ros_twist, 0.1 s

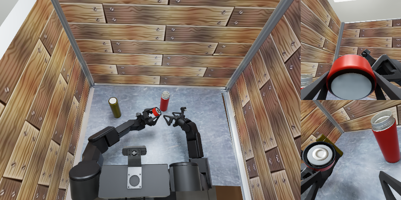R 438 -207 228, 67 68 -30, 47 -70 -54, 99. L 449 -119 250, 25 -76 60, -97 -21 13, 67. Camera -93 -45 1311, 52 -3 -86, -3 -100 1

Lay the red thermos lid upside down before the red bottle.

right_twist: {linear: {x: -0.058, y: 0.014, z: 0.058}, angular: {x: 0.16, y: 0.27, z: 0.12}}
right_gripper: {position: 0.100}
left_twist: {linear: {x: -0.014, y: -0.013, z: -0.016}, angular: {x: -0.19, y: -0.22, z: -0.05}}
left_gripper: {position: 0.026}
